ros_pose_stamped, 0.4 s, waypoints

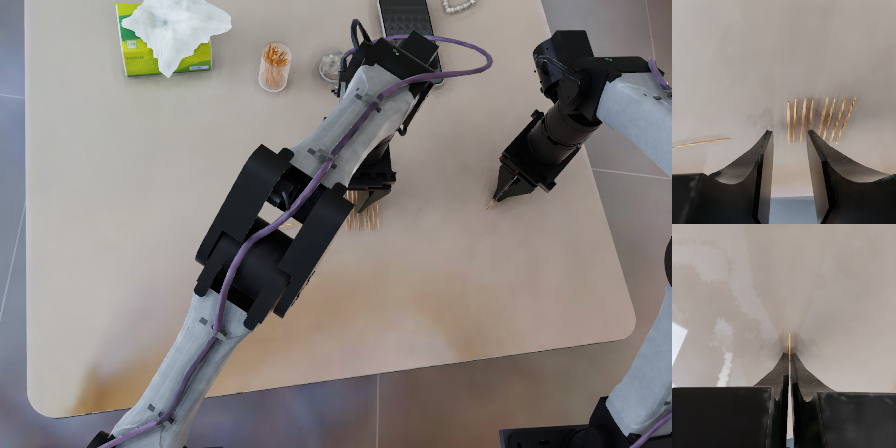R 364 -223 13, -2 0 -100, -72 -70 1, 1. L 344 7 19, -2 1 -100, -1 -100 -1, 27. Camera 0 203 859, 34 -19 -92, -7 -98 18
right_pose: {position: {x: 0.3639, y: -0.2230, z: 0.0126}, orientation: {x: 0.921, y: -0.390, z: -0.008, w: 0.004}}
right_gripper: {position: 0.0012}
left_pose: {position: {x: 0.3435, y: 0.0069, z: 0.0192}, orientation: {x: -1.000, y: 0.003, z: 0.008, w: 0.004}}
left_gripper: {position: 0.0271}

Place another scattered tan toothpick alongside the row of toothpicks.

right_pose: {position: {x: 0.3666, y: -0.2218, z: 0.0236}, orientation: {x: 0.923, y: -0.385, z: -0.005, w: 0.002}}
right_gripper: {position: 0.0000}
left_pose: {position: {x: 0.3436, y: 0.0070, z: 0.0299}, orientation: {x: -1.000, y: 0.003, z: 0.008, w: 0.005}}
left_gripper: {position: 0.0280}
